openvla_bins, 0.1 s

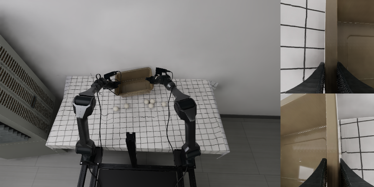R 87 -101 1174, -31 -4 95, 94 13 31, 13. L -191 -56 1206, 32 6 95, 92 -28 -29, 14. Camera 1053, 1 -55 -84

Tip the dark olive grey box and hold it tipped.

125 125 124 129 133 124 0 126 129 129 128 133 124 18
